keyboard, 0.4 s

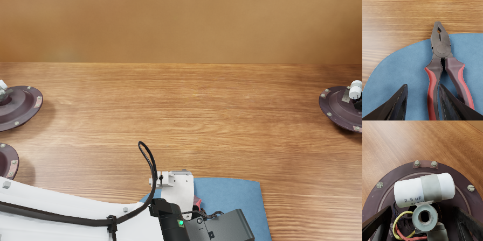R 471 443 475, -54 71 46, 66 2 75, 72. L -19 483 190, -6 76 65, 100 5 3, 37. Camera 531, -1 74 67, 100 1 0

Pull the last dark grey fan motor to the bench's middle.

L> x1
